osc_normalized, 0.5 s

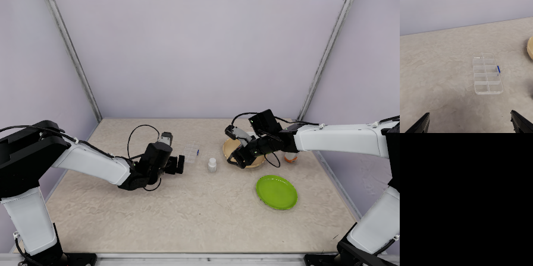R 337 -132 125, 43 50 -75, -77 63 -2, 70. L 358 119 97, 86 -19 -47, -22 -98 -1, 91. Camera -175 0 653, 77 0 -63, 0 -100 0

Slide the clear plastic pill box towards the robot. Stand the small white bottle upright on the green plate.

[0.045, 0.160, -0.224, -0.054, 0.068, 0.100, -0.43, 0.061, -0.177, -0.223, 0.052, 0.034, -0.043, -1.00]
